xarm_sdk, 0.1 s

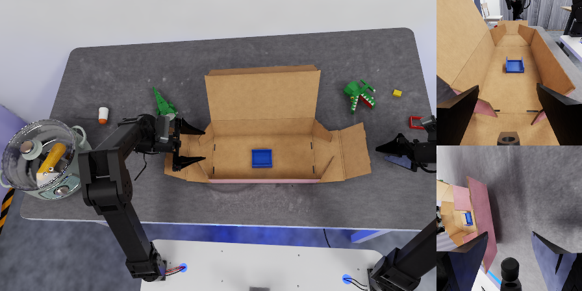R 336 -353 62, 24 72 -65, -15 -64 -76, 60. L 356 181 96, 5 -95 -30, -100 -5 -1, 80. Camera -13 2 944, 40 14 -91, 4 -99 -13
right.set_servo_cartesian([336.2, -353.0, 62.2, -130.7, -2.6, -16.2])
right.set_gripper_position(581)
left.set_servo_cartesian([355.9, 180.6, 95.9, -178.4, -72.8, -88.7])
left.set_gripper_position(772)

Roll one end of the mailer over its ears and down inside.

right.set_servo_cartesian([336.1, -350.0, 66.2, -130.3, -3.6, -15.2])
right.set_gripper_position(582)
left.set_servo_cartesian([352.2, 181.7, 86.4, -181.1, -70.3, -86.7])
left.set_gripper_position(774)
